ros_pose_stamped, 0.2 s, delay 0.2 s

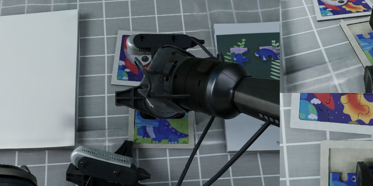R 284 -3 22, 27 1 -96, 0 -100 -1, 14. L 210 50 14, 88 -23 -42, -26 -97 -1, 0. Camera -25 19 711, 43 2 -90, 1 -100 -2
right_pose: {position: {x: 0.2843, y: -0.0031, z: 0.0220}, orientation: {x: -0.990, y: 0.002, z: -0.138, w: 0.004}}
right_gripper: {position: 0.0141}
left_pose: {position: {x: 0.2100, y: 0.0500, z: 0.0137}, orientation: {x: 0.835, y: -0.113, z: 0.534, w: 0.065}}
left_gripper: {position: 0.0000}

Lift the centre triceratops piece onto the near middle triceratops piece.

right_pose: {position: {x: 0.2834, y: -0.0046, z: 0.0164}, orientation: {x: -0.991, y: 0.001, z: -0.133, w: -0.003}}
right_gripper: {position: 0.0137}
left_pose: {position: {x: 0.2097, y: 0.0499, z: 0.0138}, orientation: {x: 0.836, y: -0.112, z: 0.534, w: 0.065}}
